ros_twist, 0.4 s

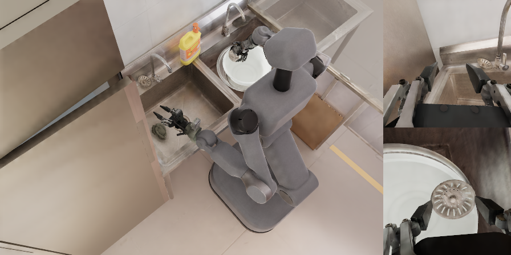R 477 -236 -35, 41 18 -90, 91 -12 39, 77. L 373 408 171, 96 27 -4, 25 -93 -27, 54. Camera -335 768 1673, 32 -26 -91, -63 -77 0

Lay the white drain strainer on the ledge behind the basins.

right_twist: {linear: {x: 0.100, y: 0.056, z: 0.079}, angular: {x: -0.35, y: -0.16, z: 0.40}}
right_gripper: {position: 0.067}
left_twist: {linear: {x: -0.081, y: 0.079, z: 0.007}, angular: {x: 0.21, y: -0.09, z: 0.64}}
left_gripper: {position: 0.030}
